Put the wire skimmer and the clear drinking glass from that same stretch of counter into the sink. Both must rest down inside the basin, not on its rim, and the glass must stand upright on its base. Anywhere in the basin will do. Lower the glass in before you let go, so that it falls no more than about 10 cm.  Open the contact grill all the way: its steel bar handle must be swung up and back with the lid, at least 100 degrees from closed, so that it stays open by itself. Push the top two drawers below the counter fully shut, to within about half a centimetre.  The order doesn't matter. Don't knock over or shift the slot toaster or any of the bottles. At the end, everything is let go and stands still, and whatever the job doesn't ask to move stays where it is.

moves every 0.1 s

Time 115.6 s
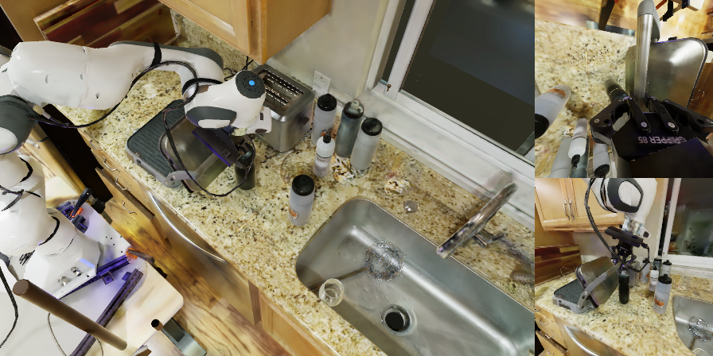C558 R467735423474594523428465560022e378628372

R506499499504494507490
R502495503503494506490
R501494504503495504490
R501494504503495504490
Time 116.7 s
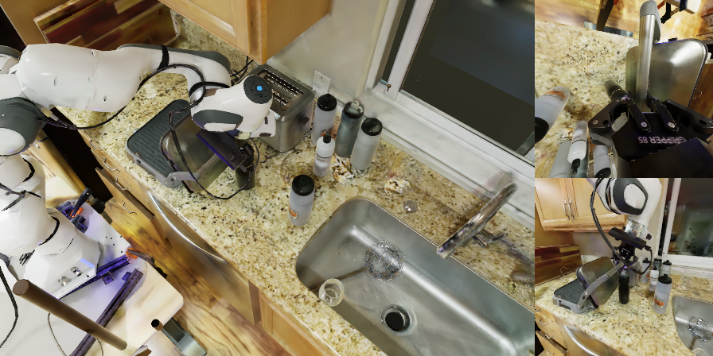C558 R468736422472593524429463560033e380629372

R503487497500500500517
R506475497500499500509
R507463499
R510453497
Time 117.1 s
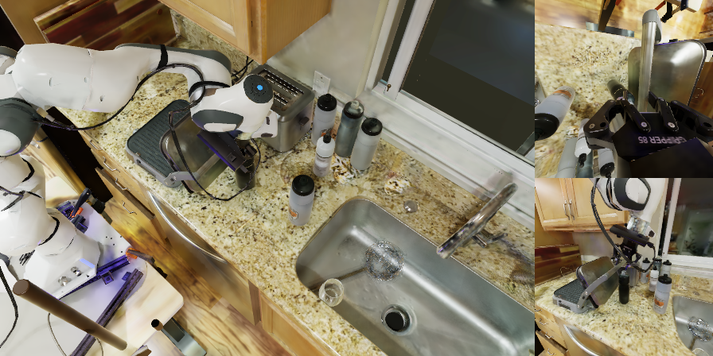C558 R470734420473593524430464561046e380629372

R511447494
R509450495501497503500
R506456499501497503500
R502466503500497504500
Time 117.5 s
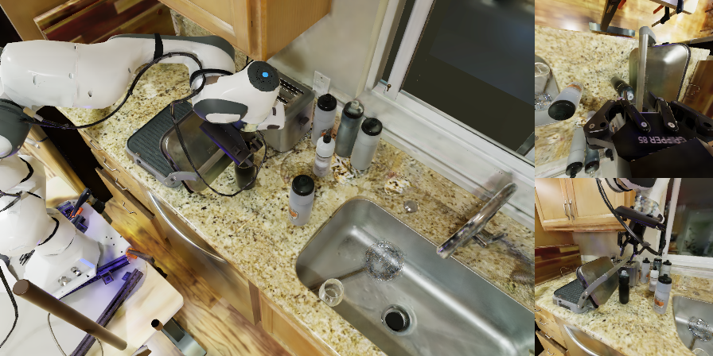C558 R475721415475594524430465562046e378628370

R500473505500497504500
R497482507500496504500
R496488508500496504500
R495491508500496504500
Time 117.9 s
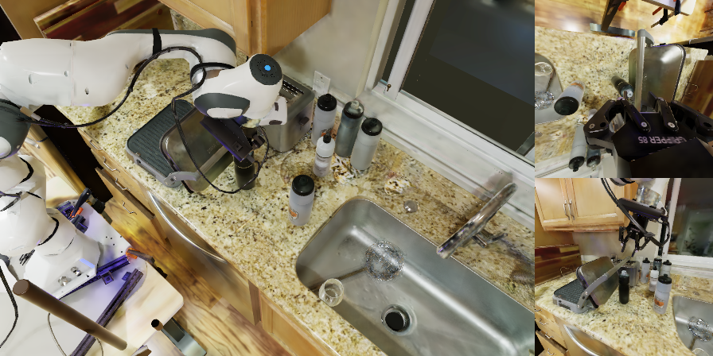C558 R476716414475594524430466562046e378628370

R494493508500496504500
R495493509500497504500
R495493509500497504500
R496494509501497503500
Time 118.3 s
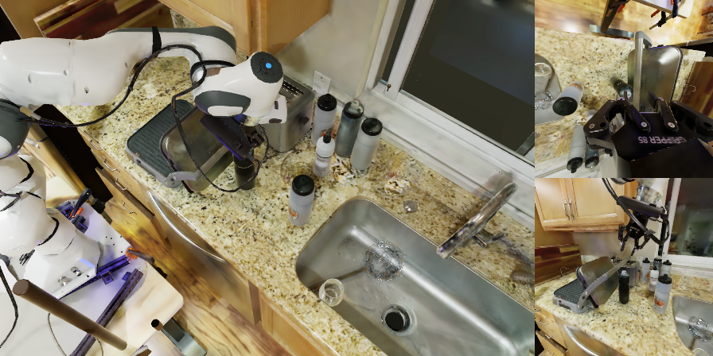C558 R475714415474594524429465561046e379628370

R498497508501498503500
R499500506
R500502503
R500501502
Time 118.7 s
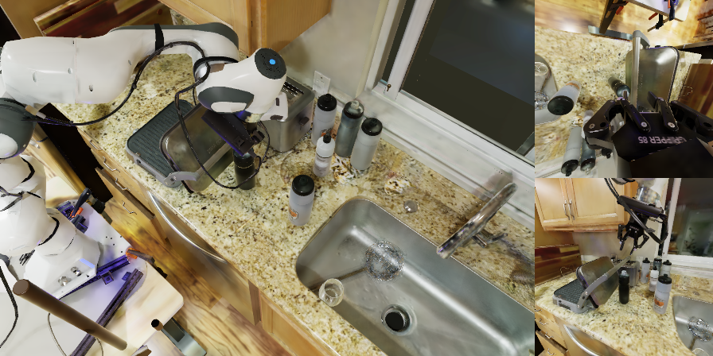C558 R475714416471593523429463560046e380629371

R500500501
hold
R499498500
R499498500
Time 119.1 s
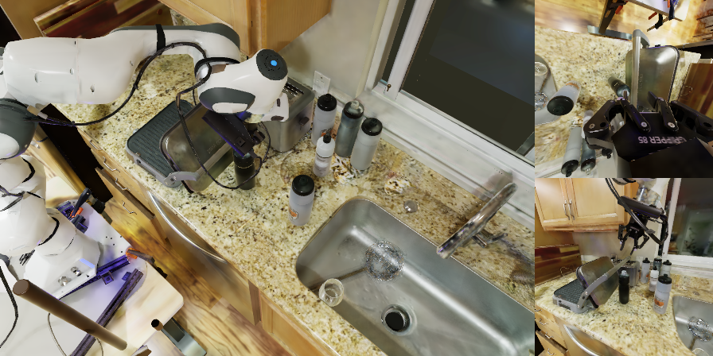C558 R475714417471593524429463560046e381629371

hold
hold
hold
hold
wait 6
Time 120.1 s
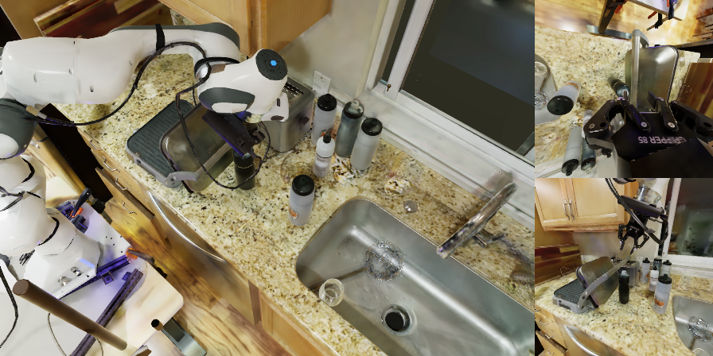C558 R475714417471593524429462560046e380629371

hold
R499502500
R499502500
R499502500
R499502499
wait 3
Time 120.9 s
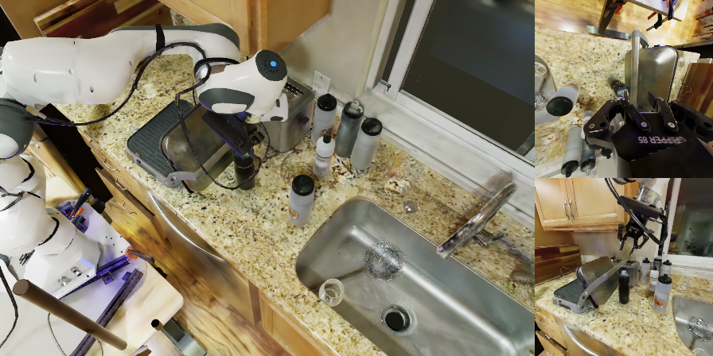C558 R474714417471593524430462560046e380629371

hold
hold
hold
hold
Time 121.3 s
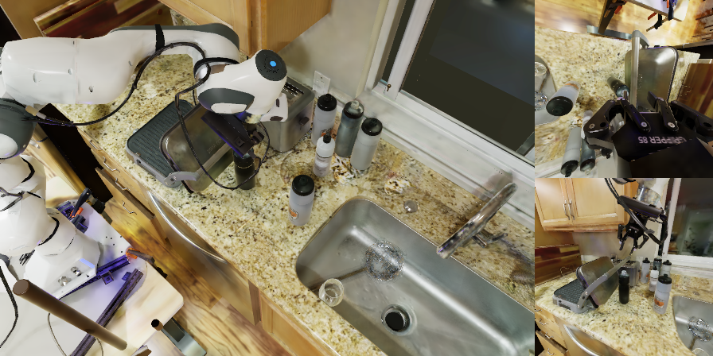C558 R474714417471593524429462560046e380629371

hold
hold
hold
hold
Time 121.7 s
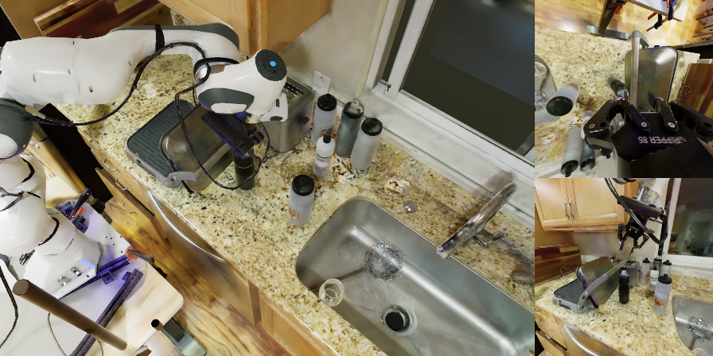C558 R474714417471593524429462560046e380629371

done
